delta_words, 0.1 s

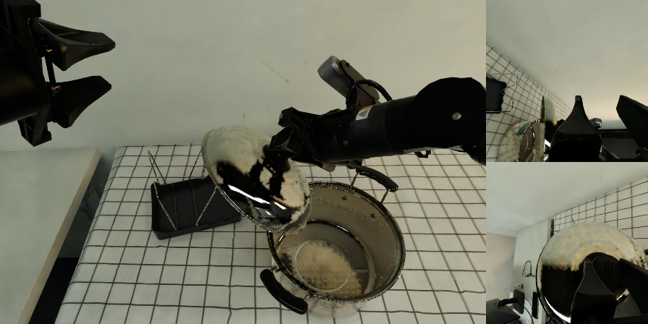R 53 310 315, -58 64 50, 75 66 4, 36. L -164 150 289, 49 26 83, 42 -91 3, 46. Camera 579, -4 73 68, 100 5 0

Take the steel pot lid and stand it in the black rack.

R left 23 up 30 away 21 tipnear 1 cw 2 tipleft 13 close 36 L right 10 down 8 away 29 tipnear 6 ccw 1 tipright 10 close 1
